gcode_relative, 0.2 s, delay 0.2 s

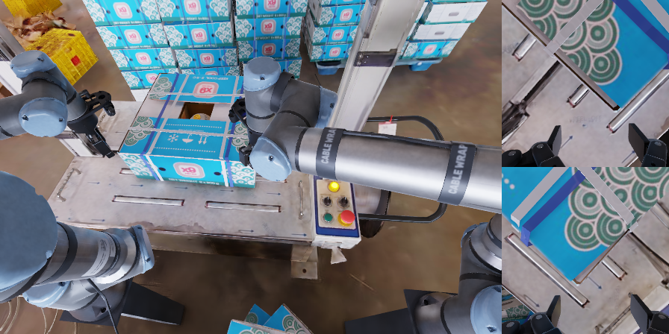R 377 29 182, 5 -1 -100, 70 -72 4, 81. L 388 530 180, 5 0 -100, -72 -69 -4, 78. Camera -78 1 789, 57 8 -82, 9 -100 -3

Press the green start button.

T1 G91 G1 X0.1 Y-0.4 Z0.1 A0.0 B0.0 C0.0 S80.6
T2 G91 G1 X-0.3 Y0.4 Z0.2 A0.0 B0.0 C0.0 S77.6
